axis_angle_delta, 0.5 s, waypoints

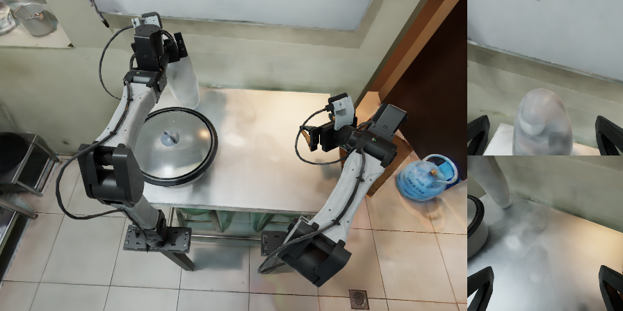R 274 -245 295, 76 44 -48, 49 -87 -1, 98. L 509 216 362, 96 11 -24, 16 -97 18, 98. Camera -169 -19 877, 49 1 -87, 4 -100 2

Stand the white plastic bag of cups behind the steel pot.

right rotation: -0.15 0.84 -0.52 0.1; gripper: 9.8
left position: -4.3 -0.6 0.9; rotation: 0.13 0.99 -0.02 2.1; gripper: 9.8
